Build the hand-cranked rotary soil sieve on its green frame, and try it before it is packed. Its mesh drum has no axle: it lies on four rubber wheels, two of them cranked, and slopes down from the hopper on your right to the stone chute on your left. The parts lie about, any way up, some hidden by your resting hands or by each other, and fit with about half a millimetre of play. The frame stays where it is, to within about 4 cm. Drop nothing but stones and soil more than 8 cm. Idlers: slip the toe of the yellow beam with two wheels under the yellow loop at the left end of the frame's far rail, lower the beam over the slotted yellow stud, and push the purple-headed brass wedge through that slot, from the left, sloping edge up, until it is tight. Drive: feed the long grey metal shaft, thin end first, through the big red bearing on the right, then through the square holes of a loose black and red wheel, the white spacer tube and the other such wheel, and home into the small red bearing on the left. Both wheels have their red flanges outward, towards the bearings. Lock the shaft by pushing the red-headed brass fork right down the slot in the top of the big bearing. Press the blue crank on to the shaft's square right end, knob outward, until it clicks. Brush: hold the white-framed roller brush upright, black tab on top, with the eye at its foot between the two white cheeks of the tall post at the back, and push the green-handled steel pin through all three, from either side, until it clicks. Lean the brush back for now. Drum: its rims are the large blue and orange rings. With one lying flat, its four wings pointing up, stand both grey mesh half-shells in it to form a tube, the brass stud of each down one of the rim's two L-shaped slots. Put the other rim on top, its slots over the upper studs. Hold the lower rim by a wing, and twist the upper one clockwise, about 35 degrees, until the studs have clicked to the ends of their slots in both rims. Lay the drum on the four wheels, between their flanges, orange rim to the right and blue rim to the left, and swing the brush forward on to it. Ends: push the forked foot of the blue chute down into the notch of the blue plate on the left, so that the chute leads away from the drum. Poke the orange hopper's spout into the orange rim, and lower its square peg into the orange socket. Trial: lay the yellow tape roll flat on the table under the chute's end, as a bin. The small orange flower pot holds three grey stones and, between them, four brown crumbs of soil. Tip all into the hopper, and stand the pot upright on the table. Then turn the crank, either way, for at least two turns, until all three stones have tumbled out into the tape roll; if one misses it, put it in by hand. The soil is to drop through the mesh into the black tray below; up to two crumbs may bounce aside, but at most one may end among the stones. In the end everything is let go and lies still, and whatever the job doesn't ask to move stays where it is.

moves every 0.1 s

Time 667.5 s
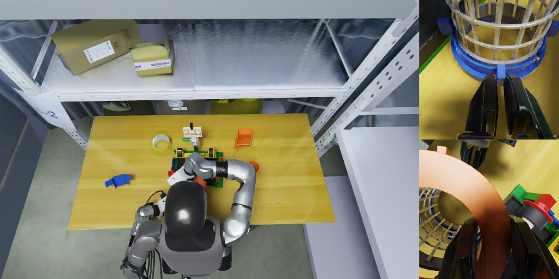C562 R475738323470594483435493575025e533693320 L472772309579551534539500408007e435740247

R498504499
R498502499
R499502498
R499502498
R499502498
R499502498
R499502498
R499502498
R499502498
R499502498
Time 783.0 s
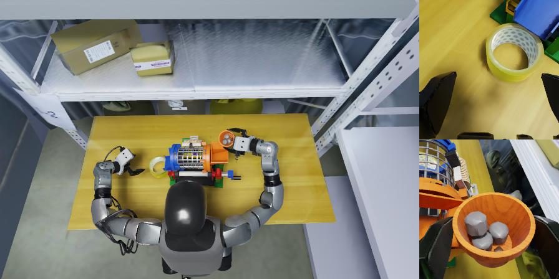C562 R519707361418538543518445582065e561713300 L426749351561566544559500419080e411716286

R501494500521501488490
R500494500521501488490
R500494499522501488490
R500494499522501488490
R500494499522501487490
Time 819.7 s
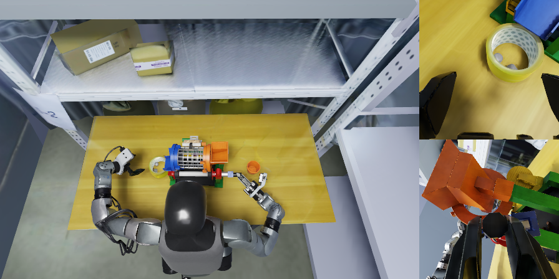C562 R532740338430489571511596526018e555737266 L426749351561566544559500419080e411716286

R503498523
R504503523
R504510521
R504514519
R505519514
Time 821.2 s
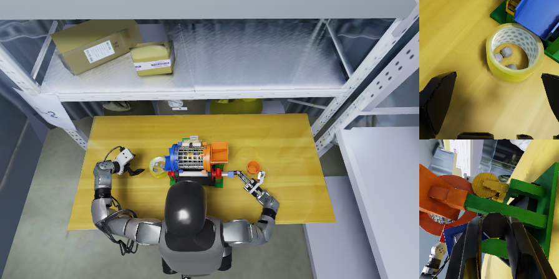C562 R535755344430489571511596525018e555738276 L426749351561566544559500419080e411716286

R499503493
R499502493
R499502493
R500502493
R500501495
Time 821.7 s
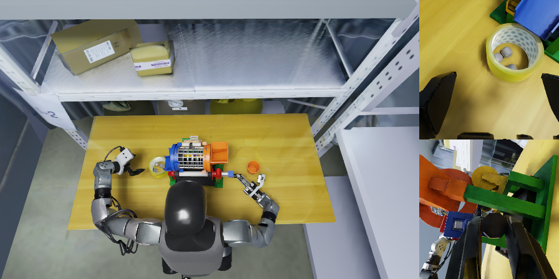C562 R535756340430489571511596525018e554738273 L426749351561566544559500419080e411716286

R500501497
hold
hold
hold
R500501500500500499523
R500501500500500499523
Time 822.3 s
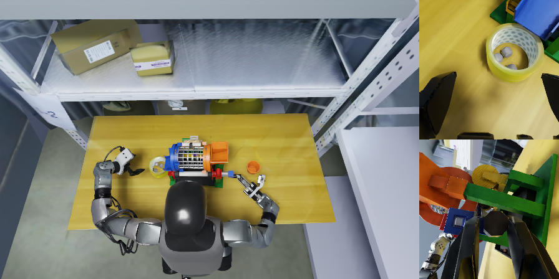C562 R535756340430489571511596525029e554738272 L426749351561566544559500419080e411716286

R500500500500500500517
hold
hold
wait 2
R507501493
R512502487
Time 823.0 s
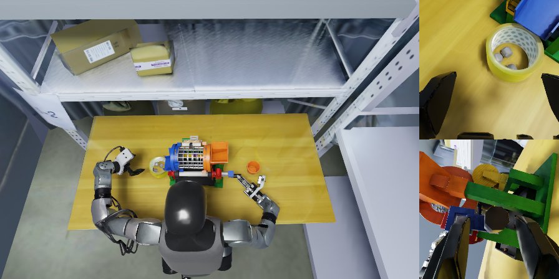C562 R536756339430489571510596525038e555738272 L426749351561566544559500419080e411716286

R515503485
R510502491
R508501492
R508502492
R509502492
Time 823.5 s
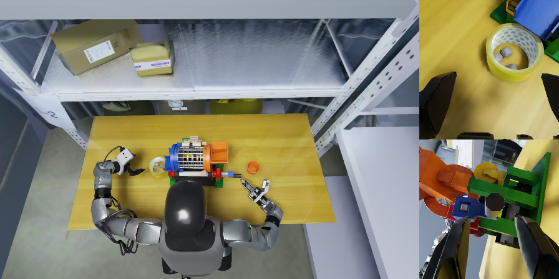C562 R540757334430488571510596526038e556736270 L426749351561566544559500419080e411716286

R508502493
R507502493
R507502493
R507502493
R506502494
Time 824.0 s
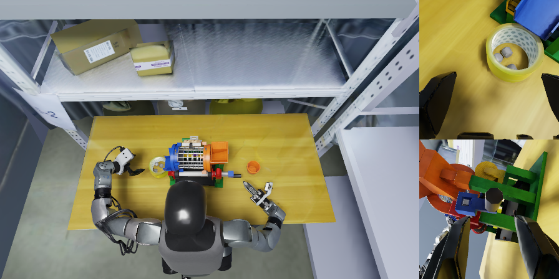C562 R543757332430488571510596526038e557735269 L426749351561566544559500419080e411716286

R504502496
R502501498
R502501499
R502501499
hold
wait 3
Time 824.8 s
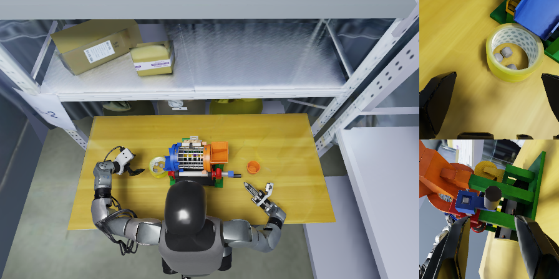C562 R543758331430489571510596526038e558735269 L426749351561566544559500419080e411716286

hold
hold
hold
hold
R496482503500497500461
R492465506500494500461
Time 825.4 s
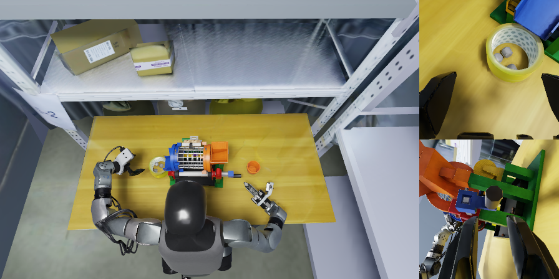C562 R543755331428491569511596525014e558734269 L426749351561566544559500419080e411716286

R485462511501490501476
R481471514501488502500
R486485510500492502500
R487496508499496501500
R487500509
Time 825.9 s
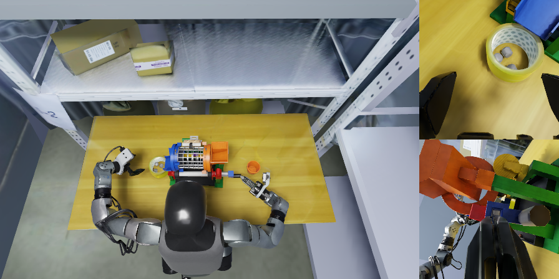C562 R537747335421490561508596526000e561732272 L426749351561566544559500419080e411716286

R486499511
R491498506
R491498503
R491498502
R490497502
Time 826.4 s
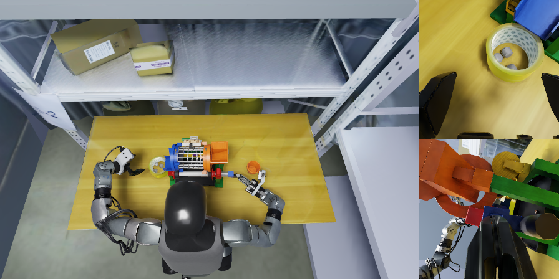C562 R533748338421491560508596526000e559734273 L426749351561566544559500419080e411716286

R494497501
R494497501
R494497501
R493497502
R491497502
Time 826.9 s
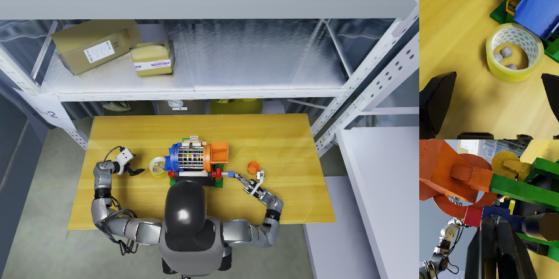C562 R531748338422491561510596526000e558735273 L426749351561566544559500419080e411716286

R491497501
R492497500501498503500
R492497500501498503500
R492497500501498503500
R492496500501498503500
